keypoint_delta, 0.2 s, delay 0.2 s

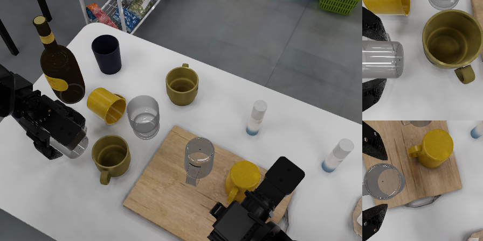R 123 754 180, 17 97 19, 73 0 -68, 81. L -271 812 416, 14 99 9, -59 16 -79, 66. Camera 837, 0 86 51, 100 0 0

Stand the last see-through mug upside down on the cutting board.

R490449502456492506480514500 L500482498524493532477506467
